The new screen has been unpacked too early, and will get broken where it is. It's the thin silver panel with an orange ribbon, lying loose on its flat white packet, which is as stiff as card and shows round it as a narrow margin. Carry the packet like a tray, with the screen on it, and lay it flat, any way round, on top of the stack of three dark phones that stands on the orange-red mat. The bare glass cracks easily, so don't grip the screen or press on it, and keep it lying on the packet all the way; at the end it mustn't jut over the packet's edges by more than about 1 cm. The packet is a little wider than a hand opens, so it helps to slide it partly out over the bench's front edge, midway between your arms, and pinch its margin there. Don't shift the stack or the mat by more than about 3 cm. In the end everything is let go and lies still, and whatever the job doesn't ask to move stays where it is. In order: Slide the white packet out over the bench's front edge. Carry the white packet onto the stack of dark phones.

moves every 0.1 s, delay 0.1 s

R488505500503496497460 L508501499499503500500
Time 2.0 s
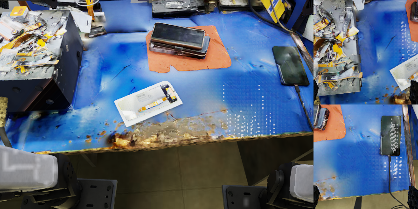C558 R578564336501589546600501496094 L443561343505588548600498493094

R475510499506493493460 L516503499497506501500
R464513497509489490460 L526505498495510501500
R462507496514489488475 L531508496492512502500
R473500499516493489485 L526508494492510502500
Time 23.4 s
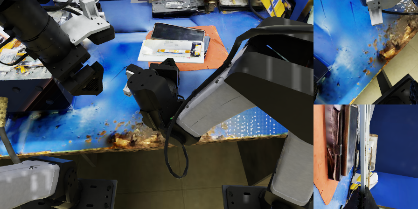C558 R510609355520514597493401515004 L466587319520597515567498426094

R492483542506502507497
R492484539506501507497
R494486537506501507497
R493487533506500506497
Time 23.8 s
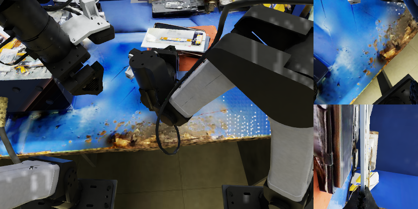C558 R512609366526513596495401515004 L466587319520597515567498426094

R492487531506500507497
R492486525506500507497
R491485521506499506497
R491486518506499506497
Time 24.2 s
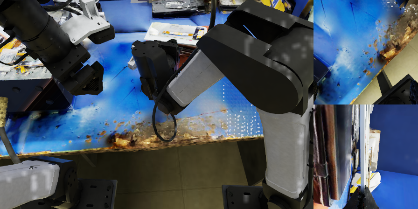C558 R513611373529513595496401515004 L466587319520597515567498426094

R491487517506499506497
R492487517506499506497
R492486516506499506497
R491484514506498506497
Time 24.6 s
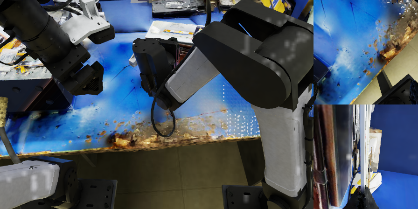C558 R514612376531513594496401515004 L466587319520597515567498426094

R491484513506498506497
R491486514506499505497
R491486513506499505497
R490485511506498505497
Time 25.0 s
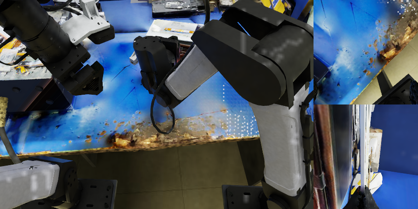C558 R514613378532513594496401515004 L466587319520597515567498426094

R490483508506498505497
R490482508506498506497
R490482508506498506497
R490482508506498506497
R490482508506498506497
R490482508506498506497
R490482508506498506497
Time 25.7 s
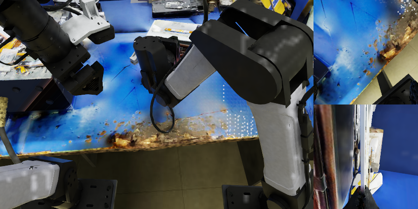C558 R514613379532513594496401515004 L466587319520597515567498426094

R491485506506498505497
R494489504504498504497
R497493501503499502497
R498495501
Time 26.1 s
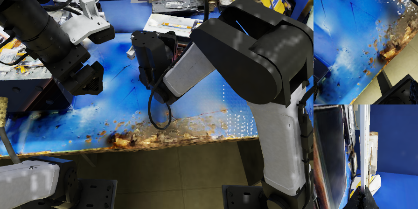C558 R512610380530511595500401512004 L466587319520597515567498426094

R498495501
R498496501
R498496501
R498496501
R498497501
R498497501
R498497501
R498497501
R498497500
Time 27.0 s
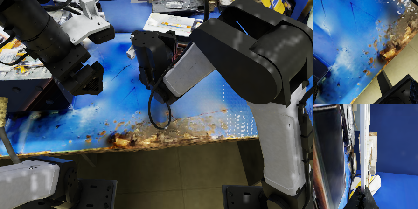C558 R512610380530511595500401511004 L466587319520597515567498426094

R498497501
R499498500
hold
hold
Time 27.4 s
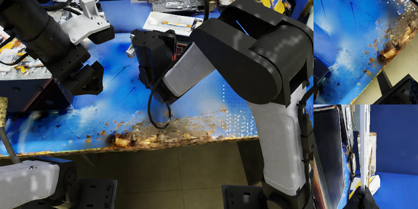C558 R512609381530510595501401510004 L466587319520597515567498426094

hold
R501502500
R502505500
R504507500
R506510500
R507512500
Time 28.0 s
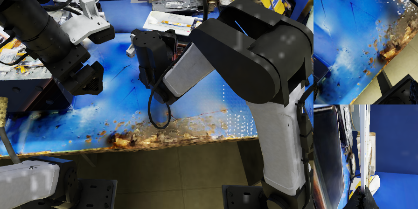C558 R512609381530509595502400509004 L466587319520597515567498426094

R507513499
R506513498
R507513497
R508514496
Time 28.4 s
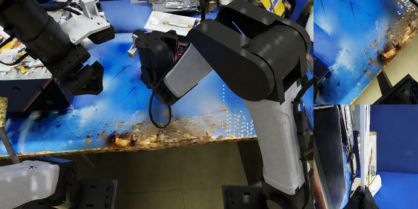C558 R513610382530508595502400508004 L466587319520597515567498426094

R509516496
R509516495497500498497
R507517495497500498497
R506518495497500498497
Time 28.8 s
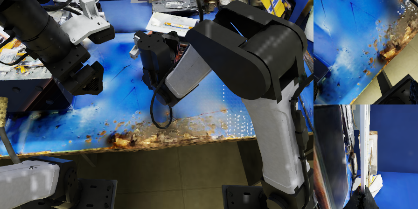C558 R514612382530508595502400508004 L466587319520597515567498426094

R505519495498500498497
R505520495497500498497
R505518495
R505515495
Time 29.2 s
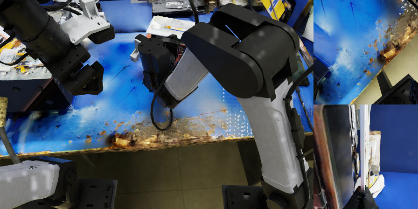C558 R514615382530509595502400509004 L466587319520597515567498426094

R505515495
R505517495
R505515495
R505515495
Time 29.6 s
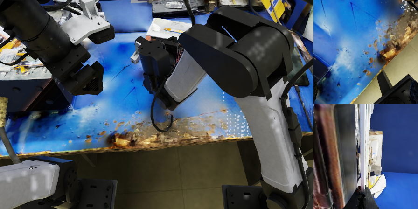C558 R514618382530509595501400509004 L466587319520597515567498426094

R505514496
R505515496
R505516496
R505515496
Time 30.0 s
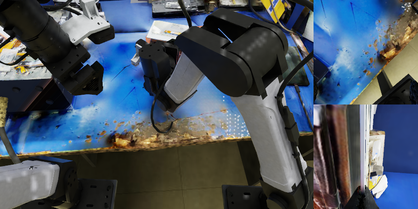C558 R514620382530509595501400509004 L466587319520597515567498426094

R504513496
R504515496
R505516496
R504518496497500498497
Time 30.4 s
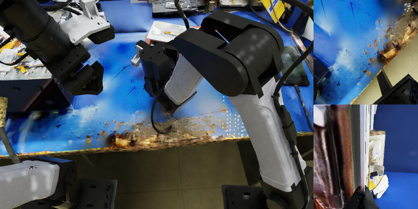C558 R514620382530508595503400507004 L466587319520597515567498426094

R500500500500500500497
hold
hold
hold
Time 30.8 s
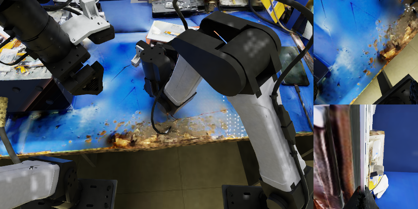C558 R514620382530507595503400506004 L466587319520597515567498426094

R500501500500500500523
R500501500500500500523
R500501500500500500516
hold
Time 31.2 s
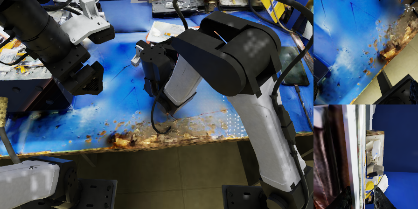C558 R514620382530507595503400506025 L466587319520597515567498426094

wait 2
R501503499
R501504499
R500505498
R500507496
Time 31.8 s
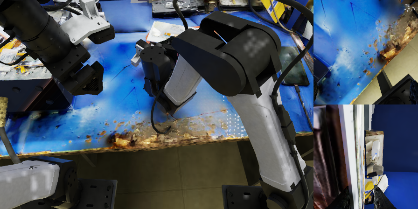C558 R514619382530506595504400506025 L466587319520597515567498426094

R499506493
R498506491
R498505487
R497505483
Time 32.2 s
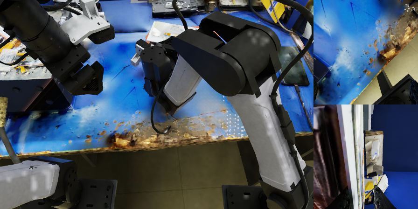C558 R514619382530506595504400505025 L466587319520597515567498426094

R496504479
R497502476
R497494471496502500500
R497486467494502501500
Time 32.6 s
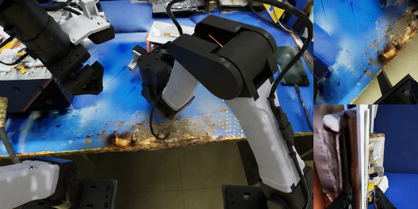C558 R511622377528508596502400508025 L466587319520597515567498426094

R497474466493502502500
R498468468492503502500
R502470472490504501500
R505477473488504498500
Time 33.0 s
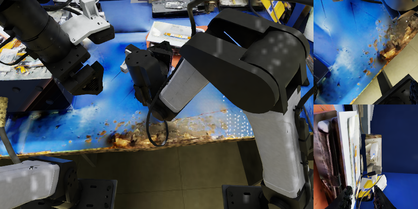C558 R507611369526513596507401512025 L466587319520597515567498426094

R507483477489504496500
R506485481491503497500
R506489486494503497500
R506492489496503498500
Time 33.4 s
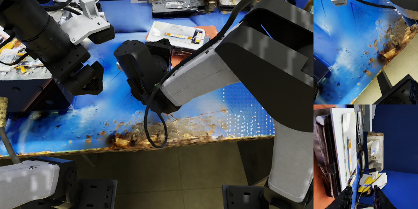C558 R507607365527522594505402521025 L466587319520597515567498426094

R506492492498503498500
R505490493
R503488494
R503487494
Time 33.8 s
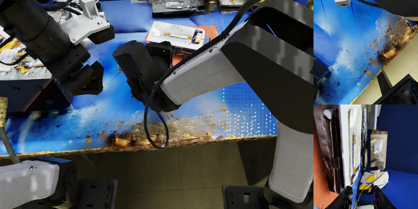C558 R508609365528524593503403524025 L466587319520597515567498426094

R503486494502502501500
R503486494502502501500
R503486494502502501500
R503486494502502501500
R503486494502502501500
R503486494502502501500
R503488495
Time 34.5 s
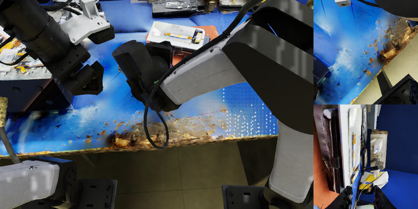C558 R508607364528523593504403523025 L466587319520597515567498426094

R503493496
R503499498
R502502498
R502502499
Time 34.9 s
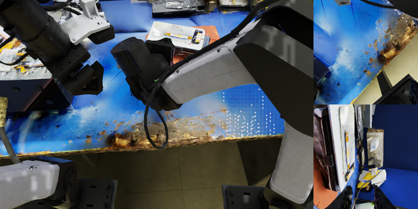C558 R508605363529522593505403522025 L466587319520597515567498426094

R501502499
R501502499
R501502499
R501501499
R501502499
R501502499
hold
hold
R501501499
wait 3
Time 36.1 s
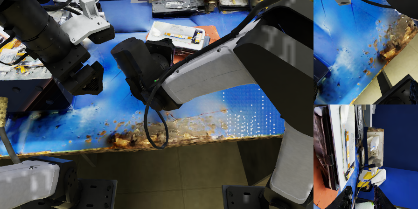C558 R508605363529522593504403522025 L466587319520597515567498426094

hold
hold
hold
hold
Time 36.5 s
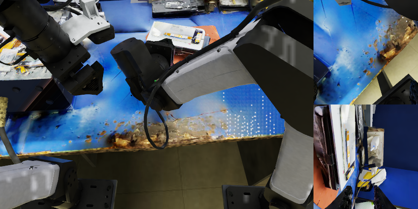C558 R508605363529523593504403522025 L466587319520597515567498426094

hold
hold
hold
hold
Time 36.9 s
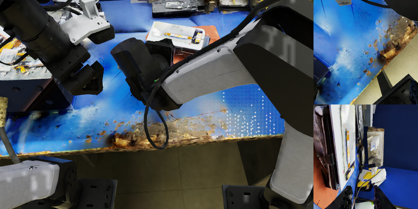C558 R508605363529523593504403522025 L466587319520597515567498426094

done
